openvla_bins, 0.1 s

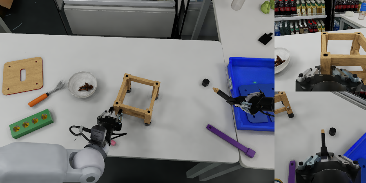R 375 37 882, -47 -4 88, 69 -64 34, 18. L -75 61 886, 24 -52 82, 96 25 -13, 24. Camera 896, 0 -45 -89

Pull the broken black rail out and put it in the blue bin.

139 129 126 128 132 134 0 128 128 128 128 128 128 0
